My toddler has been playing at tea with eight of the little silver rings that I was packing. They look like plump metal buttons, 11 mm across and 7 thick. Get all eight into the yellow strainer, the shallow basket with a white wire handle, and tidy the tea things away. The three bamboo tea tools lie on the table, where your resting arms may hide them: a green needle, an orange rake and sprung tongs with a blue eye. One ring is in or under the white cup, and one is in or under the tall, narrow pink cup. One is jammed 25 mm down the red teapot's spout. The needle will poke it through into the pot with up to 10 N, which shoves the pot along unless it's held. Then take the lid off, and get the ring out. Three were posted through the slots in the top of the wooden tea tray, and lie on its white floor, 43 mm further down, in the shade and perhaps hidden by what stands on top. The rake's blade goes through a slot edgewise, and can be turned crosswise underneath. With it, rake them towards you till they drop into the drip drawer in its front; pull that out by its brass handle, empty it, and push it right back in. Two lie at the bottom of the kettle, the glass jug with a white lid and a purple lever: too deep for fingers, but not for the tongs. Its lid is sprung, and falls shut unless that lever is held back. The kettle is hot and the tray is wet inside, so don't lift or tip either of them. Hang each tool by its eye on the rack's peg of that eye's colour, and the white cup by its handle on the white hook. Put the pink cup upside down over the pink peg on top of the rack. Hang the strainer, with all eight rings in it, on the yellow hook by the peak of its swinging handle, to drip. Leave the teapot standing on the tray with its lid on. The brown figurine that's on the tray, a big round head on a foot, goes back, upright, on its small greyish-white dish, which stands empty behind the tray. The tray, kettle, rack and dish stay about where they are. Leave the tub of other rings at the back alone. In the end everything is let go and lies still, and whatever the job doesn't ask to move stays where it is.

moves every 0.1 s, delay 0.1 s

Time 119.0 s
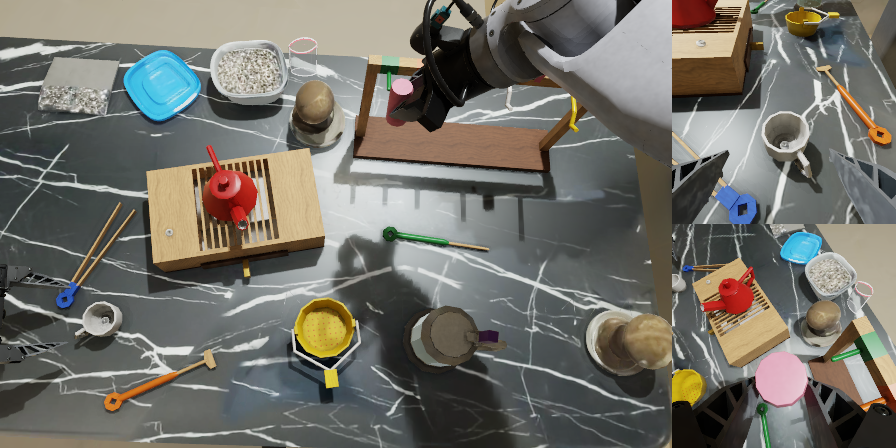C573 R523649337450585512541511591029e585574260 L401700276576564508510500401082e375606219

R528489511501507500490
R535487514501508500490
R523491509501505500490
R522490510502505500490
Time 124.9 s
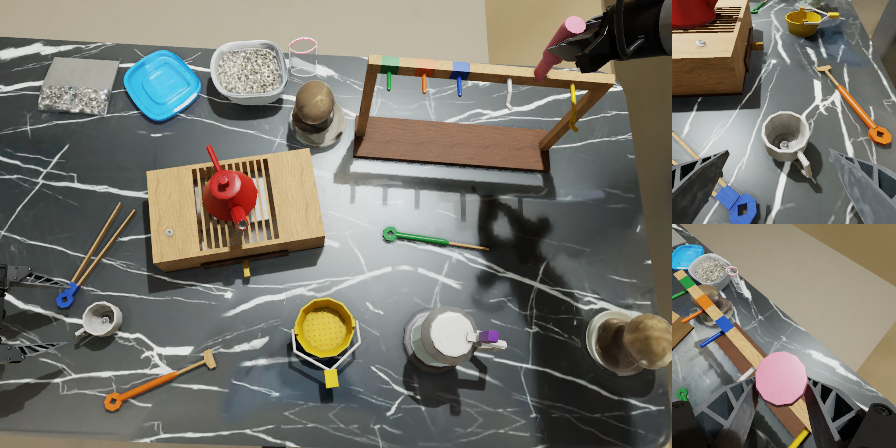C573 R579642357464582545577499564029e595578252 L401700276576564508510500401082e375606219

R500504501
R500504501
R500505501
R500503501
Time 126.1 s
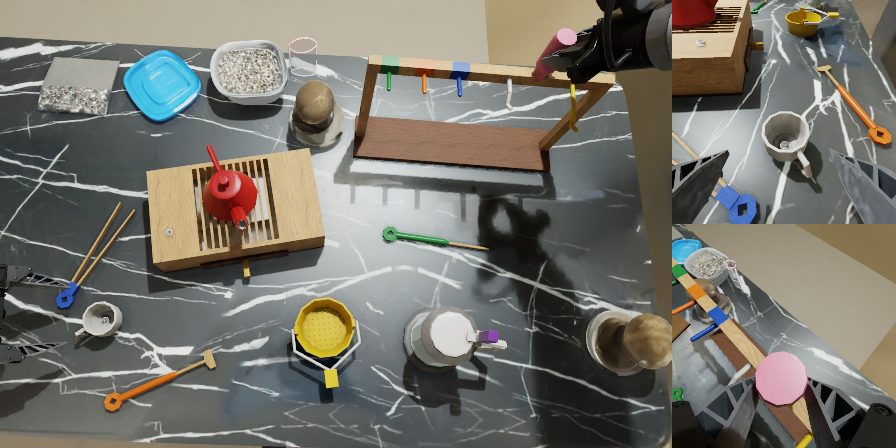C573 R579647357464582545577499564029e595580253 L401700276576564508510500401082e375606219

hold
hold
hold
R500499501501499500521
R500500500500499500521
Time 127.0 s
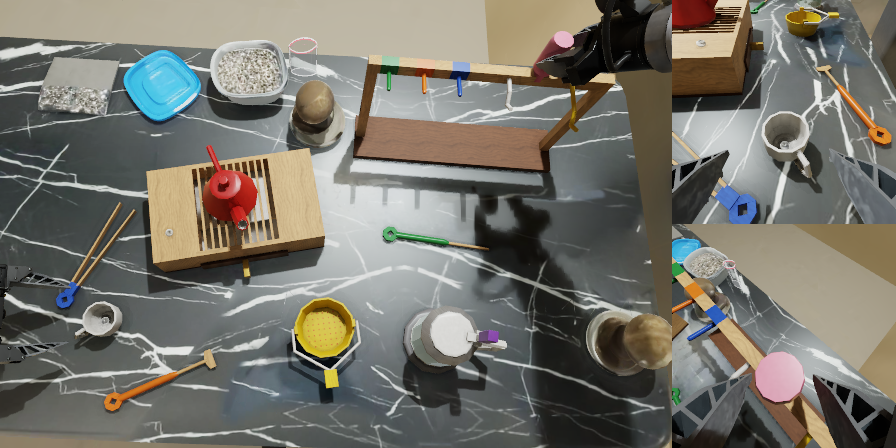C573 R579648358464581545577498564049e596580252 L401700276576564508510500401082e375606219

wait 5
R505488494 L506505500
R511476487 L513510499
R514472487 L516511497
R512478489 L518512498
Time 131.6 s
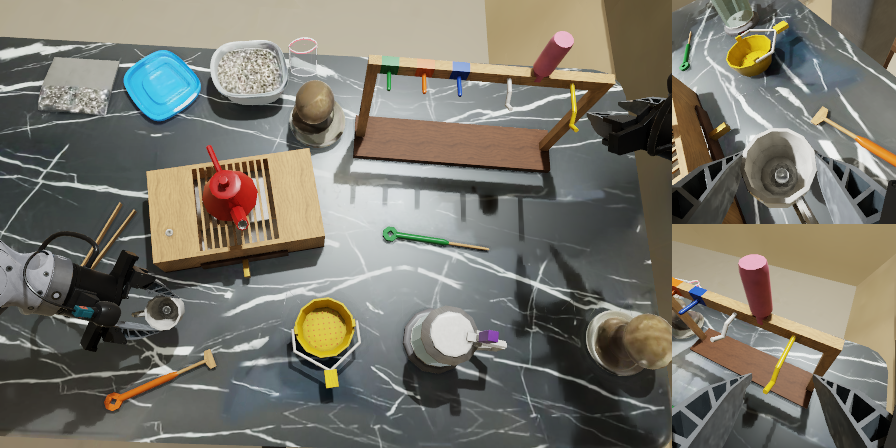C573 R594648336476570567594501533049e614591216 L443695277568573490457528414052e376608221

L539497504510517502490
L539497504510516502490
L538497503510516502490
L538497503510517502490
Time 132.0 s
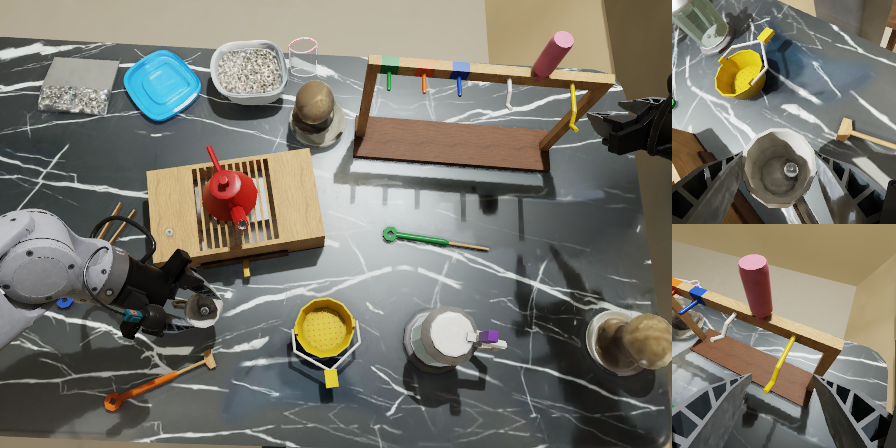C573 R594648336476570567594501533049e614591216 L457695277561578485437537431052e379616226

L538498502510517502490
L539497503510517502490
L539497502510517503490
L539497503510517502490
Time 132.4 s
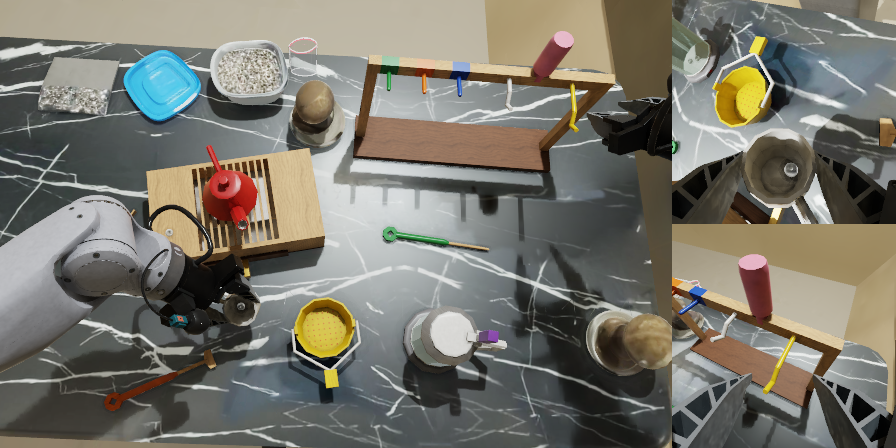C573 R594648336476570567594501533049e614591216 L471695278554583483421542454052e385626233

L539497502509517502490
L538498502510517503490
L539497502510518502490
L538497501509518502490
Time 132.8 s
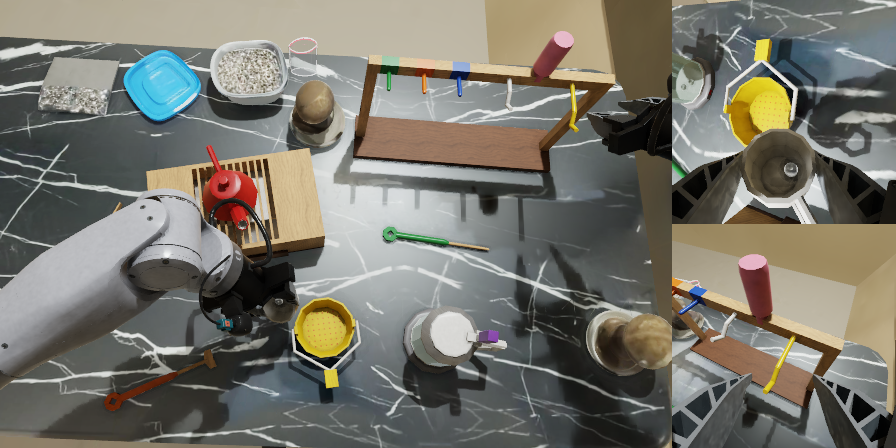C573 R594648336476570567595501533049e614591216 L486695278546587483412543481052e394634242

L537499503510517503490
L535499503510516503490
L522498501506510501490e515497520
L515500501509507499490e503494509
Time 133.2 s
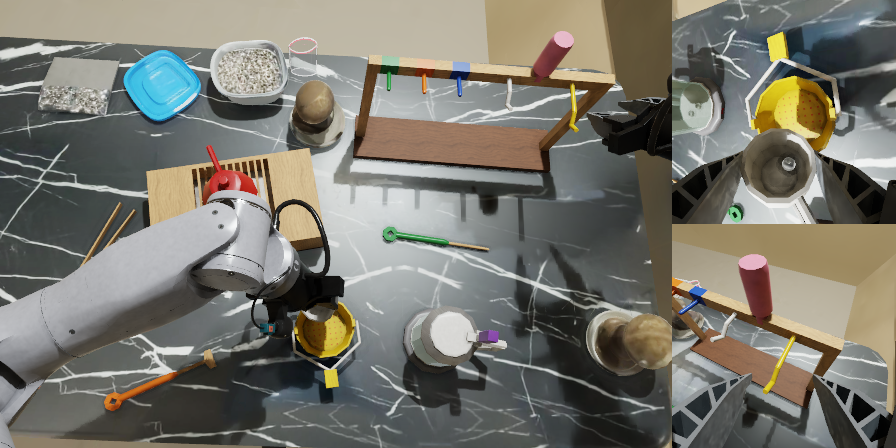C573 R594648336476570567595501533049e614591216 L500695278540590485409541507052e405638251

L513503503515507498490
L511502497513506496490
L506502495510503495490
L500504497511501495490
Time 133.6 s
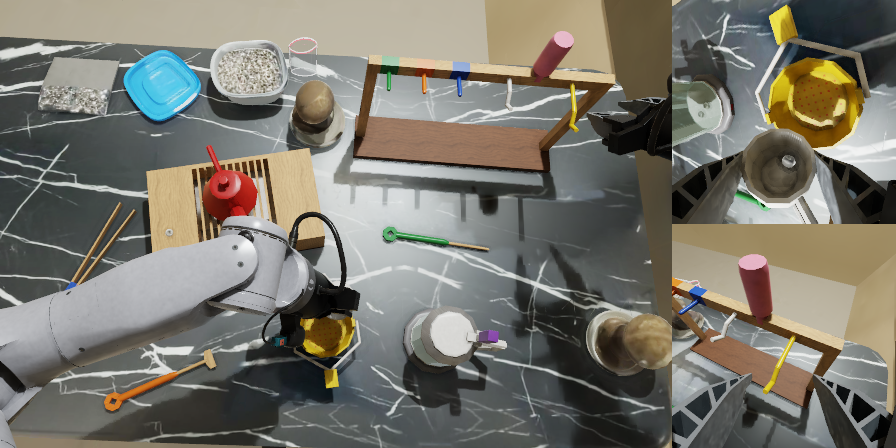C573 R594648336476570567594501533049e614591216 L505695279543590497412543520052e405638252

L499504495512500493490
L497505494513500492490
L496506493515500492490
L497507493515500492490
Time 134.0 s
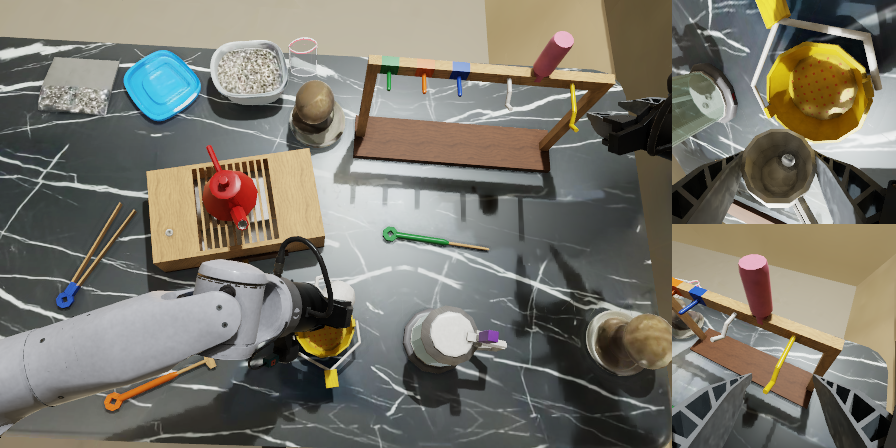C573 R594648336476570567595501533049e614591216 L505696279554582517418548531052e397638242

L497507491514501492490
L496506493515500492490
L496506492515500492490
L497507491515500492490
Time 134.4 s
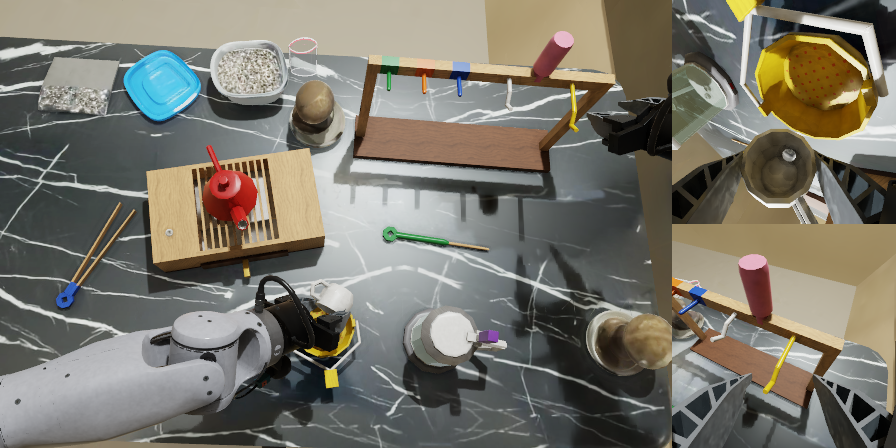C573 R594648336476570567595501533049e614591216 L505697279564570533424550542052e391636233

L496508492515500492490
L495508492514500492490
L494508493514500492490
L495508494515500492490
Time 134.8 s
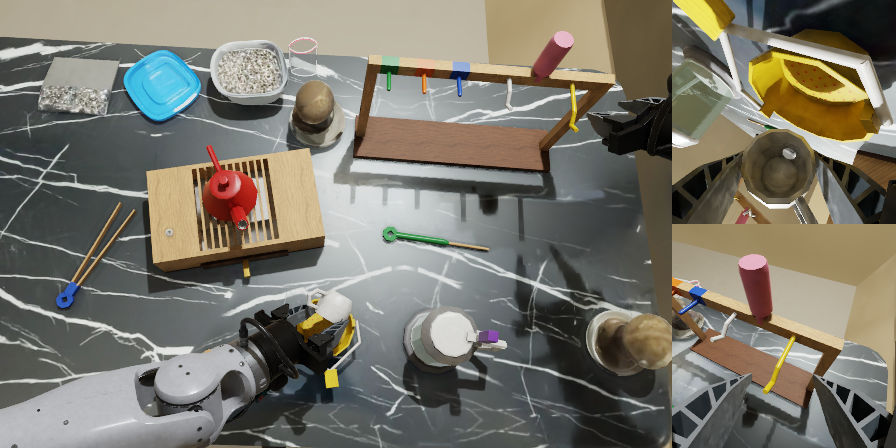C573 R594648336476570567595501533049e614591216 L505697277573549547432549554052e388635226

L495508494515500493490
L497507494515500492490
L497506494515500492490
L498507495508500496490
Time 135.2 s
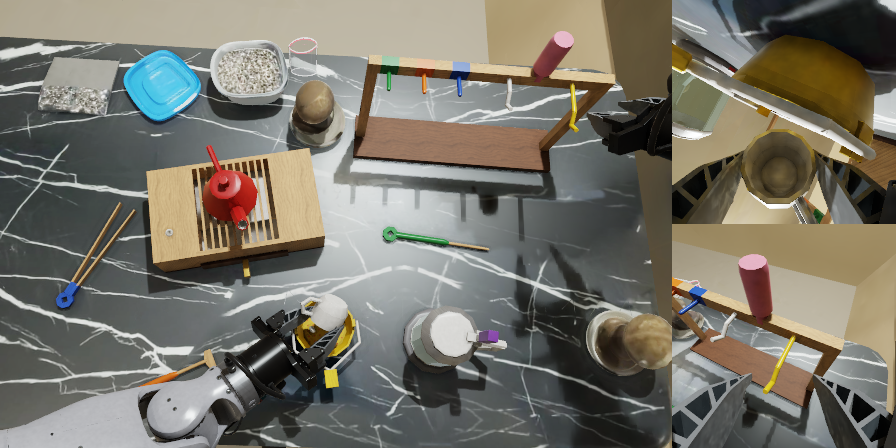C573 R594648336476570567595501533049e614591216 L503698275579523557439543567052e389638222

L500506498
hold
hold
hold
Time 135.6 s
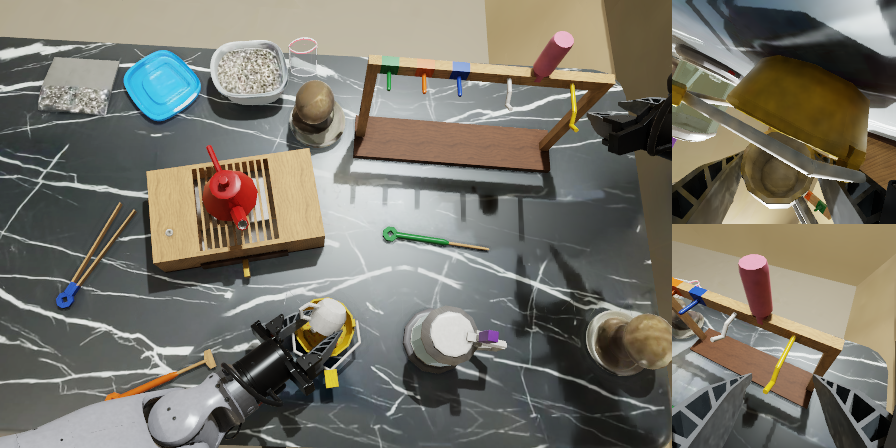C573 R594648336476570567595501533049e614591216 L503699274579519558440542568052e390640221

hold
L500480502
L501461502
L507461508501501502490
L512474512502502505490
L518482520502503507490
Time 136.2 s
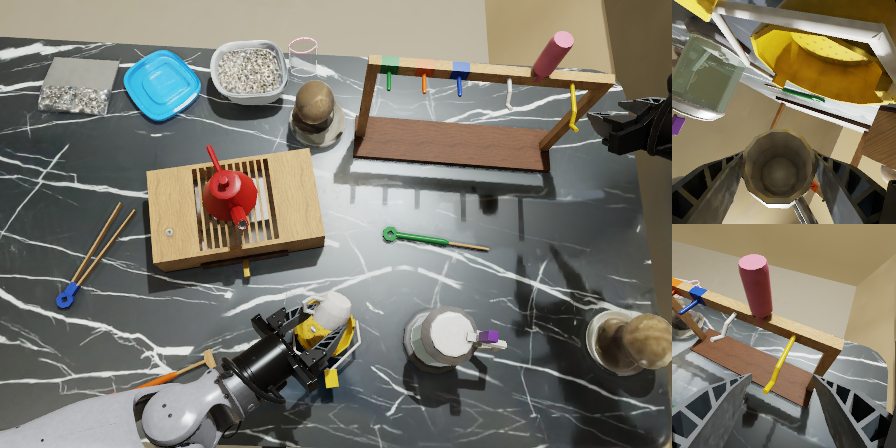C573 R594648336476570567595501533049e614591216 L505688276579522557440540569052e388636223

L524486524502504508490
L525485525503504507490
L525486524502505507490
L525487525502505507490
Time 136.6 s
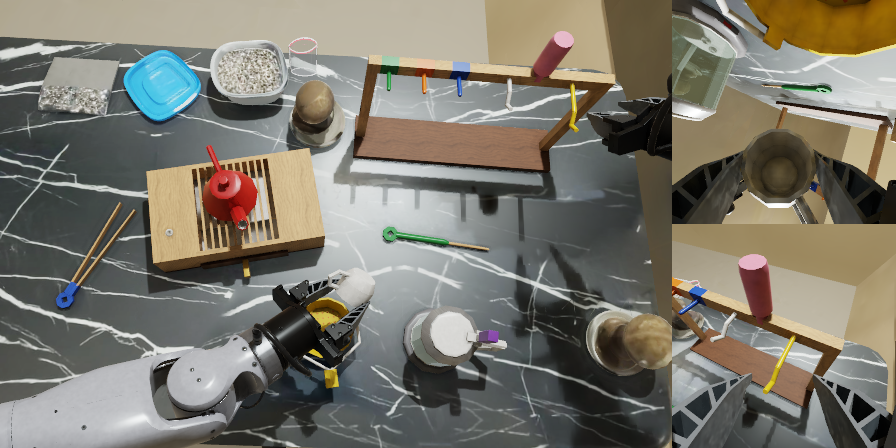C573 R594648336476570567595501533049e614591216 L514685284579531553440531573052e392639229

L526485527503504507490
L525488527502504508490
L526487527502505508490
L525487527503504508490
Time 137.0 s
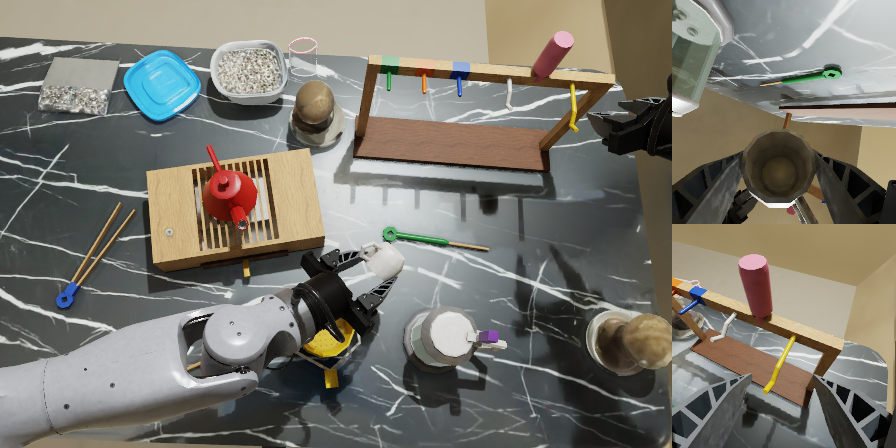C573 R594648336476570567595501533049e614591216 L524681293579539547442522578052e400642240

L526487527503504509490
L526488526502505509490
L526487527503504508490
L526488527503504508490
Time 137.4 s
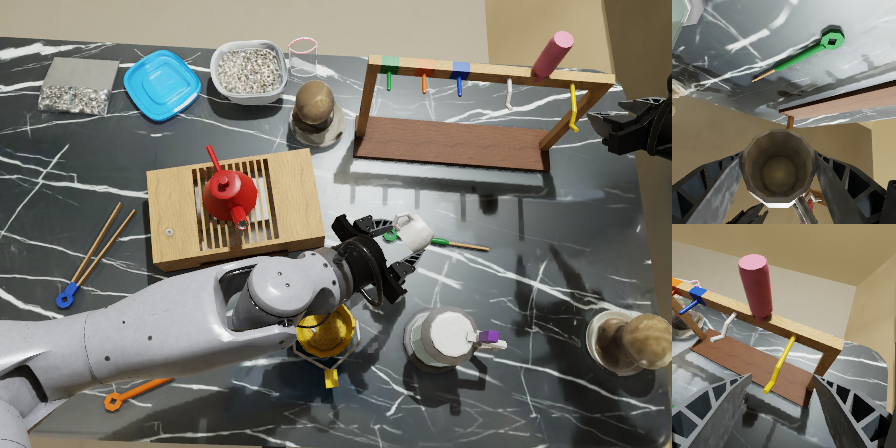C573 R594648336476570567595501533049e614591216 L535678302576548543445512583052e411642251

L526488526502505508490
L526488526502505508490
L526488526502504509490
L526488525502504509490
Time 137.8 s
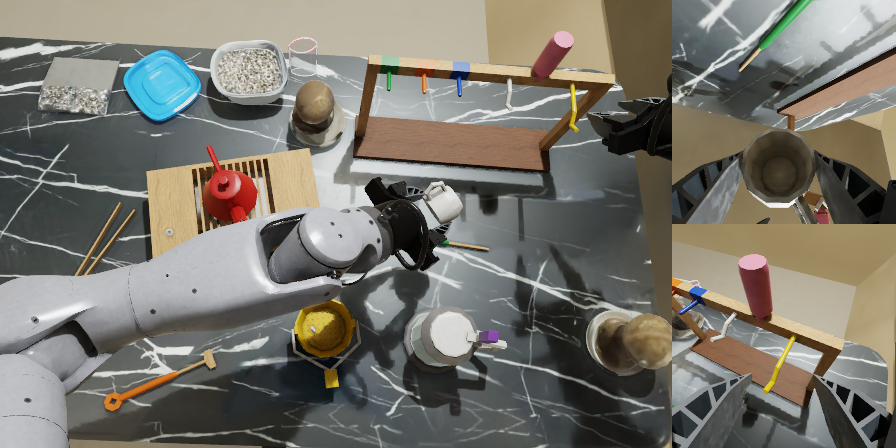C573 R594648336476570567595501533049e614591216 L544675311573555540449505586052e422640261

L526488525502505508490
L525490525502505509490
L525490526502504510490
L524490524502504508490
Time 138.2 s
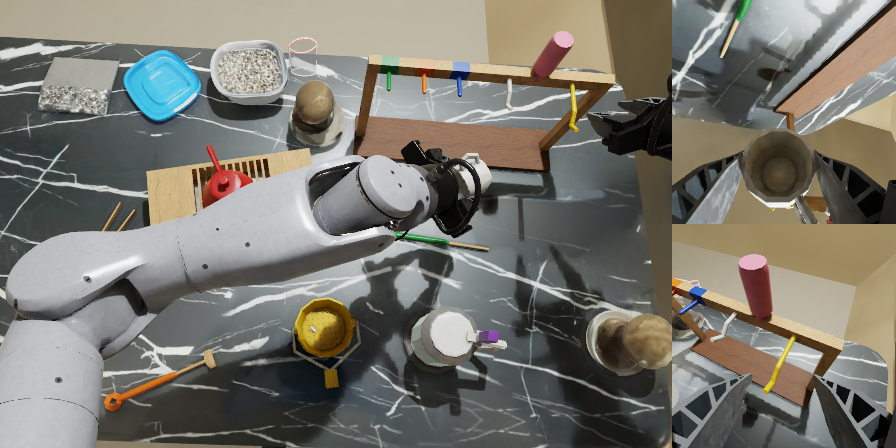C573 R594648336476570567595501533049e614591216 L556671321567565536456496590052e437631272

L515493516502503505490e521473515
L511496513502502505490e517474512
L510496514502502506490
L511494512501502504490
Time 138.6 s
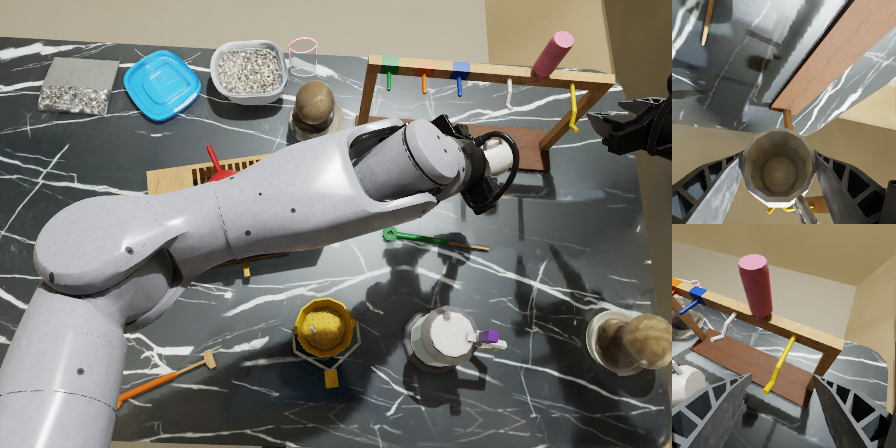C573 R594648336476570567595501533049e614591216 L563668327563569534461491591052e448621277

L509496510501501504490
L507498509501501503490
L506498506501501502490e511484504
L504498507501501502490e509483504
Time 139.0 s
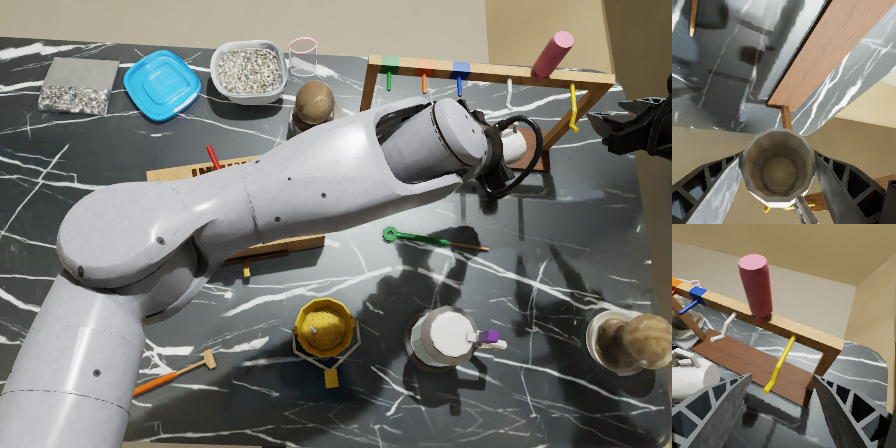C573 R594648336476570567595501533049e614591216 L567667330561572533463489592052e455616278

L503497508502501503490
L504497507501501503490
L505499505
L502499503
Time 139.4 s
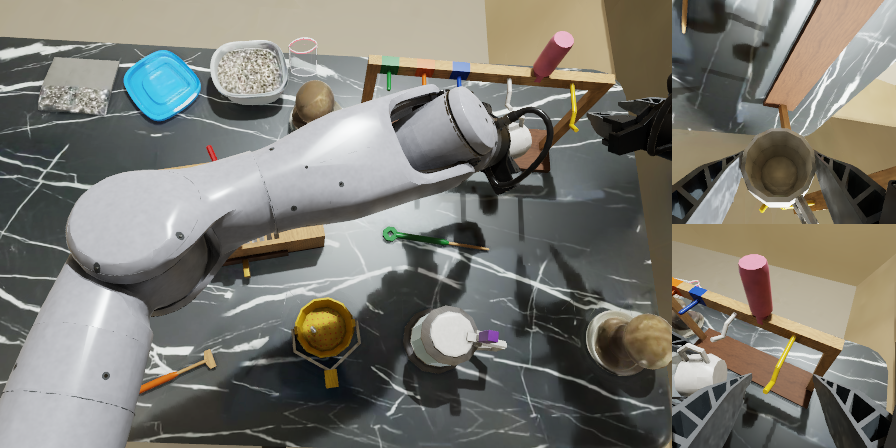C573 R594648336476570567595501533049e614591216 L568666333560573533465487593052e458611279

hold
hold
hold
L499501503
L499502506501500499490
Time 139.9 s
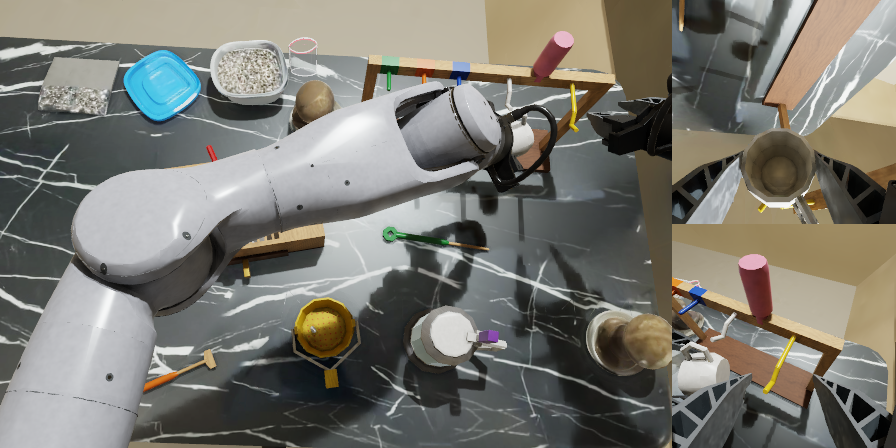C573 R594648336476570567595501533049e614591216 L569666333559573533465486593052e459611279

L499503507
L499504506501499499490
L499504507
L500504506
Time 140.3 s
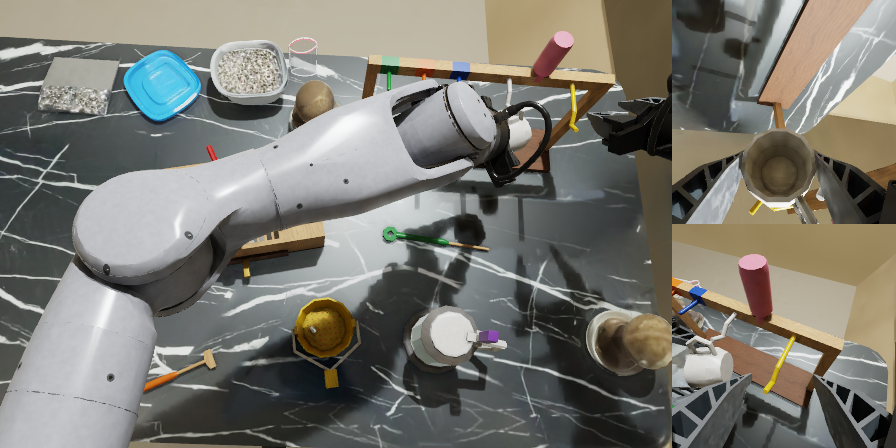C573 R594648336476570567595501533049e614591216 L569667336560572535464485592052e459611279

L500504506500500499490
L501503506
L500504506
L501504505
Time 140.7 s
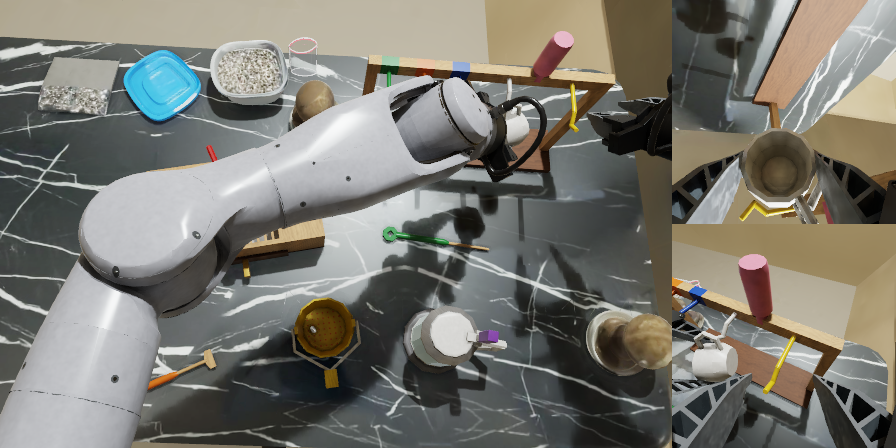C573 R594648336476570567595501533049e614591216 L569668338561571535464485592052e460611279

L500504505
L500504505
L500504505
L501503505
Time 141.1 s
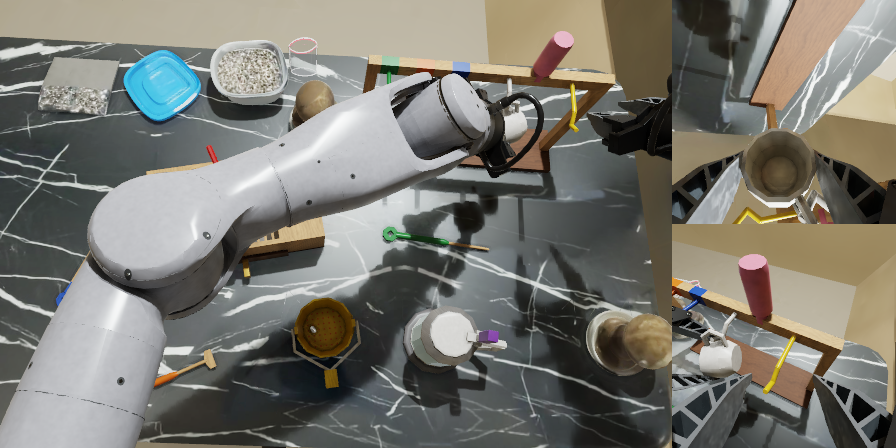C573 R594648336476570567595501533049e614591216 L569669341561571535464486592052e462611278

L502503505
L502503505
L501502503
hold
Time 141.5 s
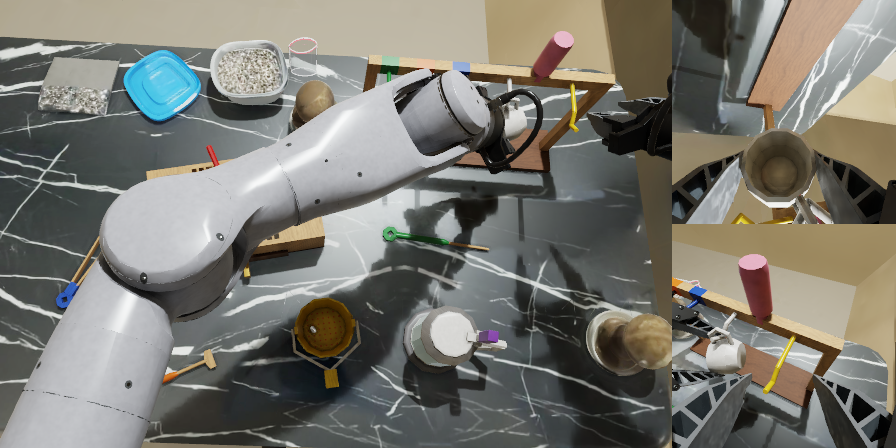C573 R594648336476570567595501533049e614591216 L569670342561571535464486592052e464611278

hold
hold
L500500500500500500518
L500500500500500500518
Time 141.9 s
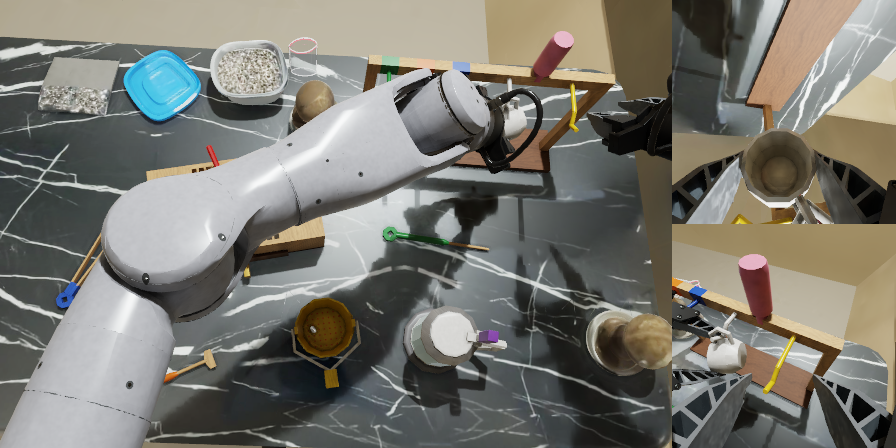C573 R594648336476570567595501533049e614591216 L569670342561571535464486592054e465611278

L500500500500500500512
hold
hold
hold
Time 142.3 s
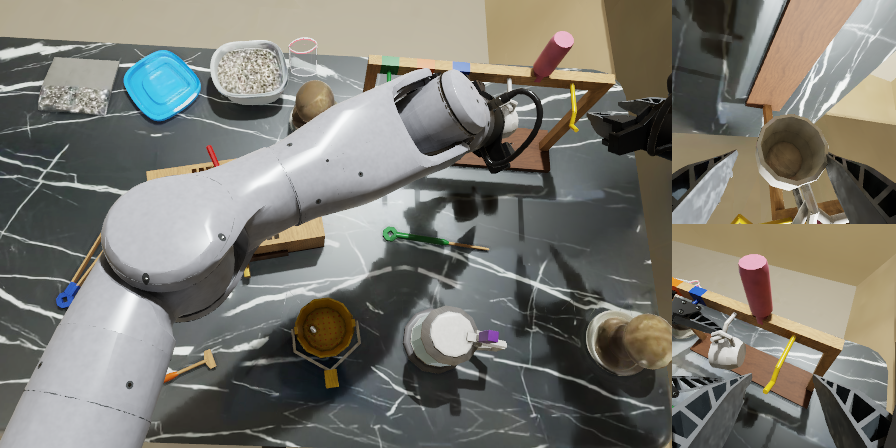C573 R594648336476570567595501533049e614591216 L569670342561571535464486592068e464611278

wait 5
L486484492
L472468483
L466467484500502500460
L468477485500504501460
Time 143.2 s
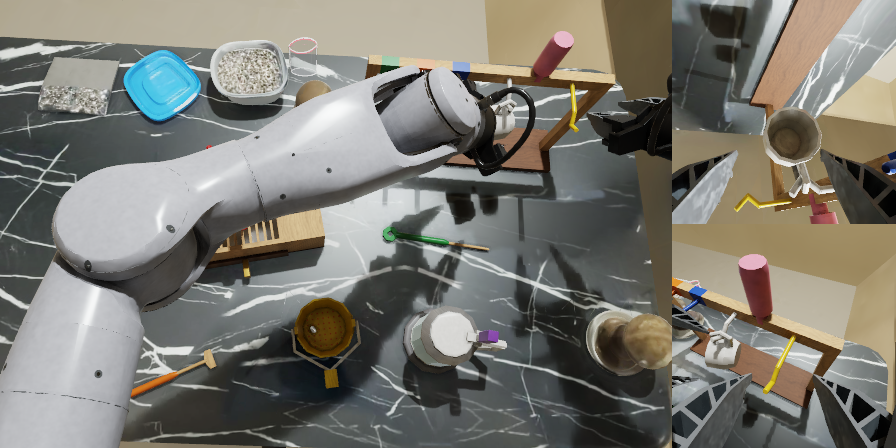C573 R594648336476570567595501533049e614591216 L562663338561572534465486592061e454609280

L469484486499504502469
L481489492499502501488e478482501
L479491493499502502500e479479500
L470492490500504504500
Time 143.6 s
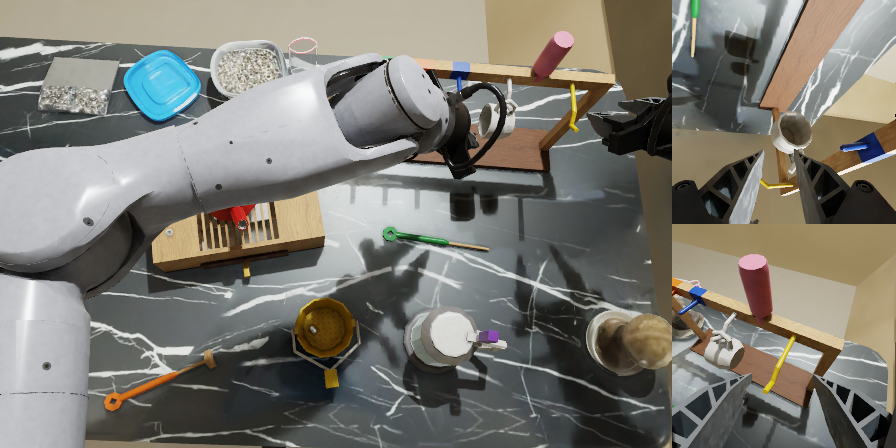C573 R594648336476570567595501533049e614591216 L552657333561573530469487594024e441604281

L464491489499505504500
L476495493499503502500
L476496495500502503500
L469497491499503506500e480475495
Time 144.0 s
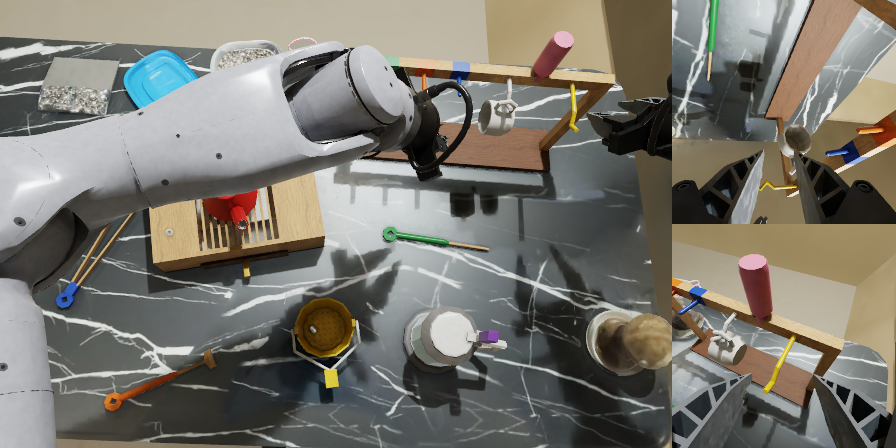C573 R594648336476570567595501533049e614591216 L541655330559576526475487596024e431598280

L463494493499503507500e477469493
L475494498501502504500
L475498497500501505500
L468500493499502507500
